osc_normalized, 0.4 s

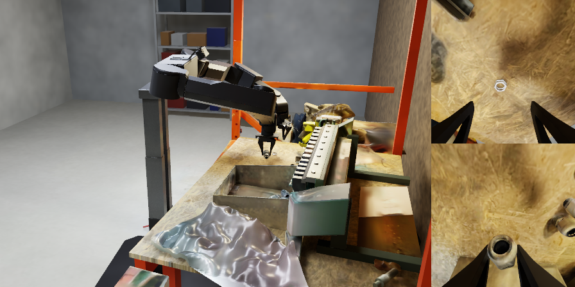R 489 108 100, 0 -10 -100, 100 -4 0, 31. L 538 321 102, -1 0 -100, -86 -52 1, 68. Base. Camera 532 -1683 797, -15 93 -34, 99 16 0

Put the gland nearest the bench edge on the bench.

[0.009, 0.075, -0.226, 0.039, 0.015, -0.049, 1.00, 0.000, 0.000, 0.000, 0.000, 0.000, 0.000, -0.39, 0.000, 0.000, 0.000]
